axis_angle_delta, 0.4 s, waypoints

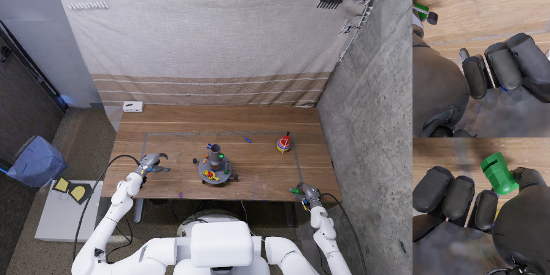R 364 -471 55, 25 28 -93, -76 65 -1, 25, tips -48 -148 230, -47 -180 231, -22 -142 136, 2 -144 130, 17 -149 127. L 478 274 209, 8 -45 -89, 96 27 -5, 58, tips -79 136 216, -78 204 217, -40 150 120, -16 154 117, 1 158 112. Camera -108 40 1402, 54 1 -84, -1 -100 -2

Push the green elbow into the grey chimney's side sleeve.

right position: 3.5 12.7 7.0; rotation: 0.81 -0.45 0.39 13.8; gripper: 0.0; index: 0.0 0.0 0.0; ring: 0.0 0.0 0.0
left position: 0.0 0.0 0.0; gripper: 6.0; thumb: 0.0 0.0 0.0; index: 0.0 -0.1 0.0; little: 0.0 0.0 0.0
